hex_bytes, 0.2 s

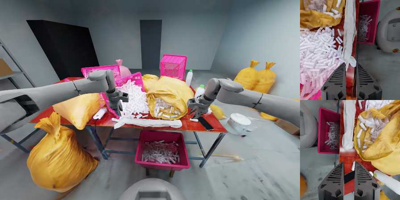R 333 496 532, 0 93 37, -1 -37 93, 42. L -232 482 546, 0 97 26, 0 26 -97, 42. Base. Camera 659, 0 55 83, 100 0 0

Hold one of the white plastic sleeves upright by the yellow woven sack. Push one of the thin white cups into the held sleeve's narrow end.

800800800800800800A66800800800800800800A7187F815809
